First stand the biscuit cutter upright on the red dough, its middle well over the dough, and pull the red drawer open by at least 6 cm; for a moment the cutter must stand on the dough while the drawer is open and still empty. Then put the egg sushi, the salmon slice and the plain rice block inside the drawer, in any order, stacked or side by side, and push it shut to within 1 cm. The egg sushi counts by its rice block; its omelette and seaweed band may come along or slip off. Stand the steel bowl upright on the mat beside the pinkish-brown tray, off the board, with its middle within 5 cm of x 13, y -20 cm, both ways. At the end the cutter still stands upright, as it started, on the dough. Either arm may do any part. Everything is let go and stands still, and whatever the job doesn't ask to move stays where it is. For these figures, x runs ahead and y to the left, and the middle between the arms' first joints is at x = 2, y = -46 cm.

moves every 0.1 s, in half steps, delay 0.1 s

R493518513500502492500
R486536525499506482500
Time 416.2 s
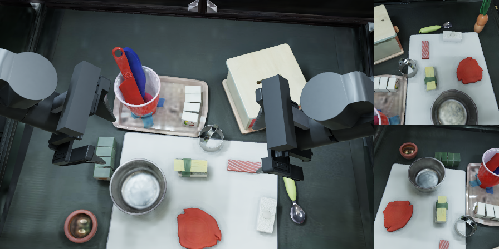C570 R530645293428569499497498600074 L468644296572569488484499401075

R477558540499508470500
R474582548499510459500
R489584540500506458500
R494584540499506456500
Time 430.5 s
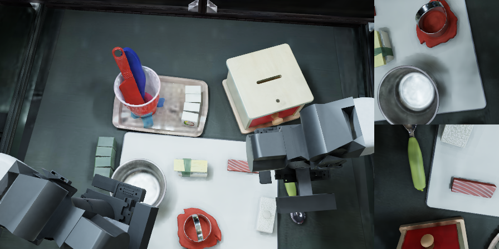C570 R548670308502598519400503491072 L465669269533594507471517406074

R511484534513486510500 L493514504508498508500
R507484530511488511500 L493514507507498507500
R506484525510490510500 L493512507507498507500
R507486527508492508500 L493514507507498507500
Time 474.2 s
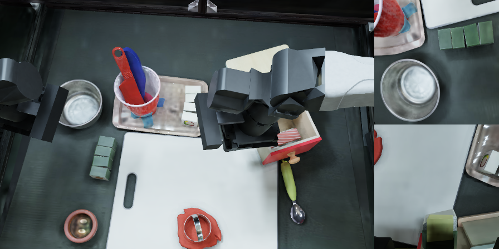C570 R536668307481598497483500598032 L425668318529595511472519406043

R572470521500486503490
R571476520500484503490
R575486521499482501490
R576490520497484500490
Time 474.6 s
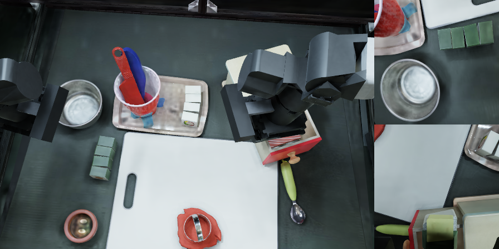C570 R547665311480598496476499597032 L425668318529595511472519406043

R564498518499488501490
R544506510499490504490
R533522504499490504490
R523526506499492507490
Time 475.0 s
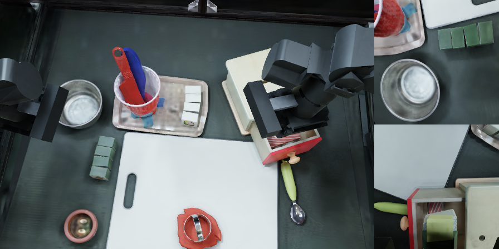C570 R557666313483598494470500596032 L425668318529595511472519406043

R508528506500494508490
R499526507500496511490
R492514506501498513490
R492512506501500513490
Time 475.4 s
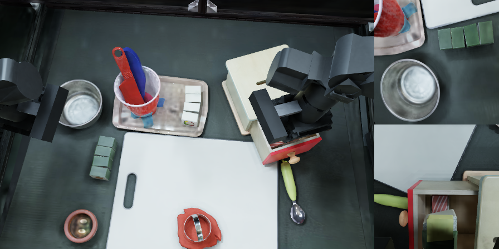C570 R560672314485599493467502594032 L425668318529595511472519406043

R490510504501500513490
R493508504500502511490
R493506504501502510490
R493506504501502510490
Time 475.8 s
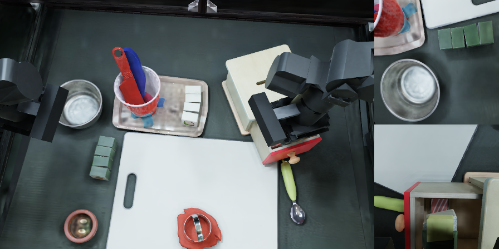C570 R560675314484598493467502594032 L425668318529595511472519406043

R494508503501502510490
R497510503500502508490
R497510503500502508490
R494502503500502508490
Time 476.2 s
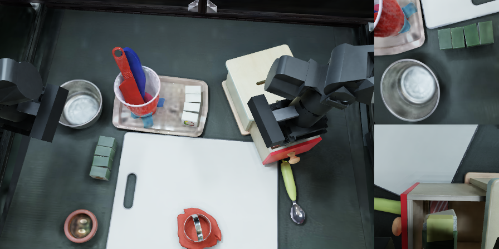C570 R560678314484598493467501594032 L425668318529595511472519406043

R493498504500502508490
R493494504500502508490
R494494503500502508490
R496494501500502508490
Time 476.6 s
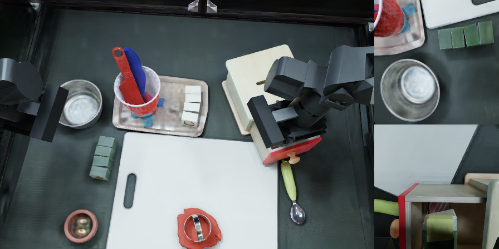C570 R560679314483598493467501594032 L425668318529595511472519406043

R497494503500502508490
R499494501500502506490
R499494501
hold
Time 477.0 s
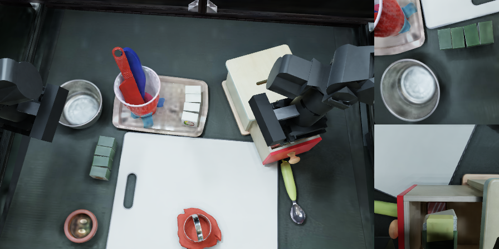C570 R560678314481598493467500595032 L425668318529595511472519406043

hold
hold
R500498500500500500514
R500498500500500500510
R500498500500500500510
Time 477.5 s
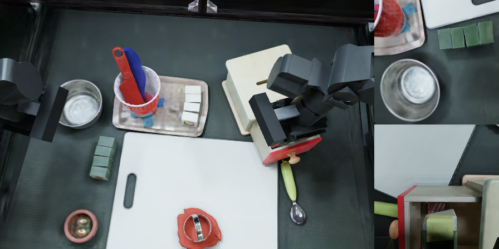C570 R559678314480598493467500595038 L425668318529595511472519406043

hold
R501472493501500501500
R503446489503500500500
R507436462510502501500
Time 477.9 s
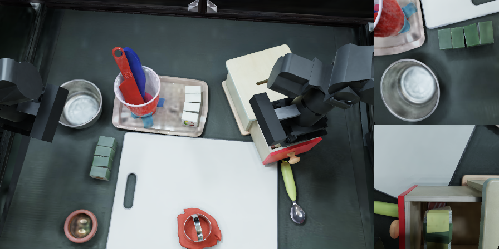C570 R560677314480598493467500594041 L425668318529595511472519406043

R513440439517504503500
R524456422518508499500
R531484424521514496500
R531508429523520494500
